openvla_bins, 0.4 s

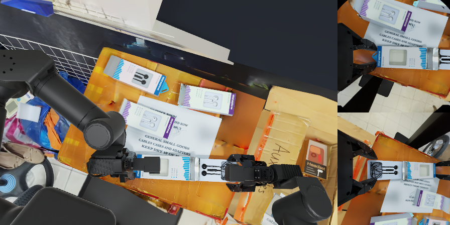R 205 198 957, -36 18 91, 4 -98 21, 72. L -123 183 966, 13 21 97, -2 98 -21, 44. Camera 1001, 0 -21 -98

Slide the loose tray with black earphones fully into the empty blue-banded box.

132 128 128 128 128 128 202 128 128 128 128 128 128 105
